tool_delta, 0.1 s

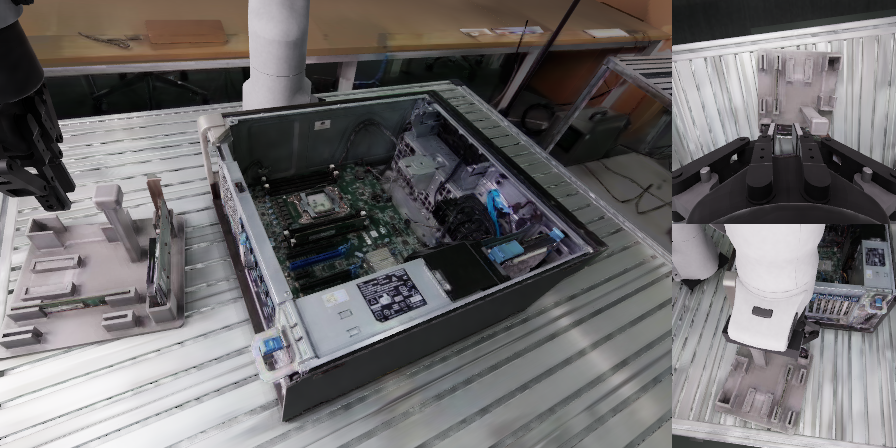R -243 273 251, 0 100 0, -29 0 96, 20. Camera 492, 11 75 65, 99 -15 0

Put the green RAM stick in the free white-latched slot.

R524491518500500502504
